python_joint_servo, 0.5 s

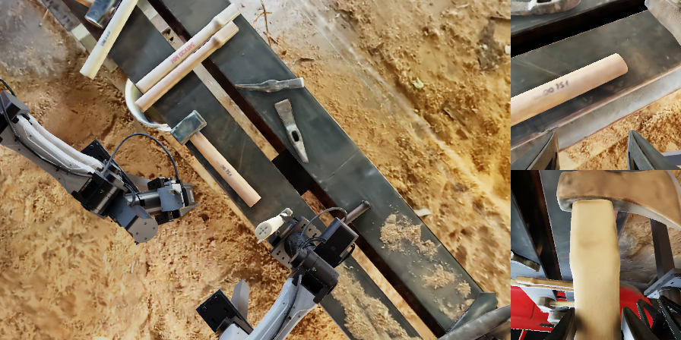R joints 10 85 75 -72 -34 93, 258 -111 196, 2 57 -82, -99 -12 -11, 28. L joints -78 41 24 -34 -38 -39, 143 72 128, 71 -37 -61, -44 -90 3, 45. Camera 234 -55 1362, 5 6 -100, 77 -64 0
right.servo_j([0.167, 1.485, 1.308, -1.257, -0.589, 1.628])
right.gripper.move(0.028)
left.servo_j([-1.370, 0.710, 0.420, -0.589, -0.663, -0.683])
left.gripper.move(0.045)

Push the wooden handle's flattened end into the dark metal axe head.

right.servo_j([0.257, 1.551, 1.498, -1.310, -0.330, 1.397])
right.gripper.move(0.000)
left.servo_j([-1.365, 0.694, 0.409, -0.624, -0.603, -0.636])
left.gripper.move(0.046)
